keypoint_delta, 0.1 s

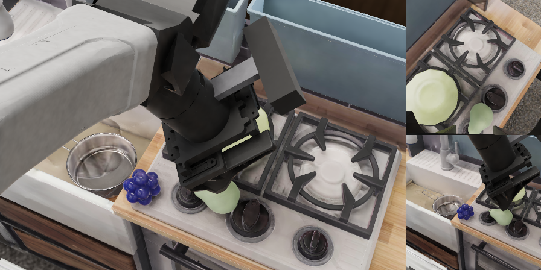R 9 532 301, 50 86 9, 22 -2 -98, 53. Camera 606, 0 84 54, 100 0 0

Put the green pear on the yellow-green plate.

R491488499512498493496499482
